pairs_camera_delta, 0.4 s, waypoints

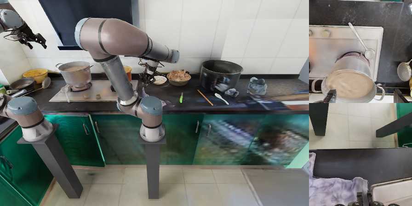R -77 -129 1113, -35 77 53, -93 -33 -15, 9. L -775 -368 994, 1 46 89, -100 2 0, 88. Camera 676, 0 -83 -56

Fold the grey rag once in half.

R: position x=+38 y=-6 z=-7 rotation rx=+0.5 ry=-2.0 rz=+2.9 grip=-9
